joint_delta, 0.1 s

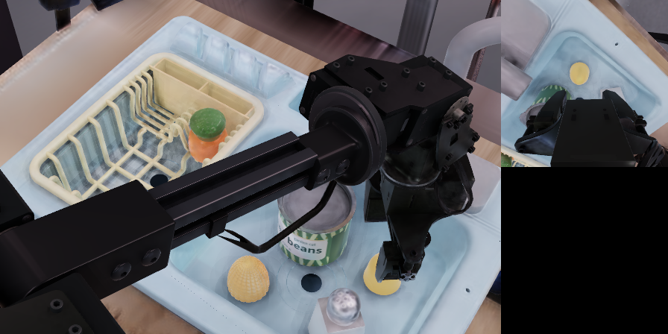R joints -18 11 3 0 76 35, 325 -102 108, -1 1 -100, -81 -59 0, 40. Camera 28 -172 571, 51 33 -79, 54 -84 0

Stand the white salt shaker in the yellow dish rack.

R489427548495522460501
